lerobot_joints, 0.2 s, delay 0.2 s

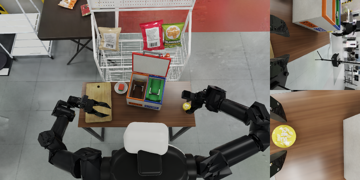R joints -104 -68 132 -108 -39 33 35, 395 -321 58, 6 23 -97, 97 -23 1, 71. L joints -32 53 -51 -64 36 -27 -85, 362 222 109, -20 -89 -41, -98 22 0, 47. Camera 9 43 1347, 38 0 -93, -3 -100 -1
{"right_j1.pos": -103.8, "right_j2.pos": -68.2, "right_j3.pos": 132.0, "right_j4.pos": -107.9, "right_j5.pos": -39.3, "right_j6.pos": 33.0, "right_j7.pos": 35.0, "right_grip.pos": 75, "left_j1.pos": -31.9, "left_j2.pos": 53.3, "left_j3.pos": -50.8, "left_j4.pos": -63.6, "left_j5.pos": 36.3, "left_j6.pos": -27.2, "left_j7.pos": -84.8, "left_grip.pos": 50}

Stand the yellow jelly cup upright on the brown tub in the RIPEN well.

{"right_j1.pos": -102.6, "right_j2.pos": -67.3, "right_j3.pos": 132.0, "right_j4.pos": -106.5, "right_j5.pos": -39.7, "right_j6.pos": 32.1, "right_j7.pos": 34.7, "right_grip.pos": 68, "left_j1.pos": -31.9, "left_j2.pos": 53.3, "left_j3.pos": -50.8, "left_j4.pos": -63.6, "left_j5.pos": 36.3, "left_j6.pos": -27.2, "left_j7.pos": -84.8, "left_grip.pos": 51}
